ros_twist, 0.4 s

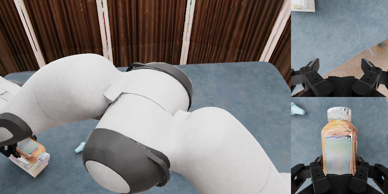R 341 384 106, 0 -1 -100, -85 52 -1, 58. L 343 604 110, 0 4 -100, -85 53 2, 85. Camera -96 -9 814, 68 -1 -73, -2 -100 0

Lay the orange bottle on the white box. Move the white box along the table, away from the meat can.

right_twist: {linear: {x: -0.006, y: 0.015, z: -0.030}, angular: {x: 0.00, y: 0.00, z: 0.00}}
right_gripper: {position: 0.017}
left_twist: {linear: {x: 0.001, y: 0.015, z: 0.000}, angular: {x: -0.01, y: 0.01, z: 0.00}}
left_gripper: {position: 0.085}
